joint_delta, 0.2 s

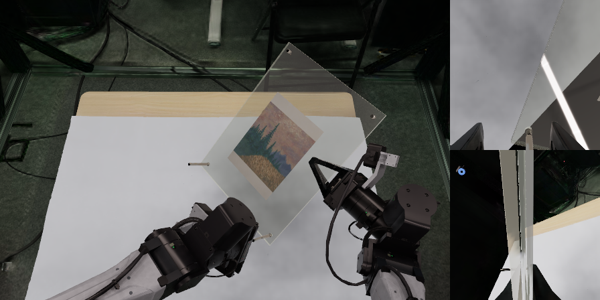R joints -17 63 26 29 -55 42, 328 -184 225, 78 62 -8, 37 -55 -75, 5. L joints -54 77 51 -25 -3 -111, 220 -54 129, 41 -48 -78, 72 -36 60, 49. Camera -4 -15 849, 50 1 -86, 0 -100 -1

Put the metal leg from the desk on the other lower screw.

R500500500500500500495 L495487521492546491501
